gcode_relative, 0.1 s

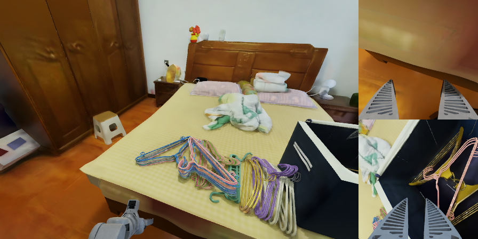R 496 -680 386, 48 6 -87, -79 -40 -47, 40. L 433 229 -101, 50 -1 -86, -1 -100 0, 119. Base. Camera 43 26 748, 86 0 -50, 1 -100 1

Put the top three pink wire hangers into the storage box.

T1 G91 G1 X-2.0 Y-1.1 Z12.8 A0.6 B-1.3 C-0.1 S40.5
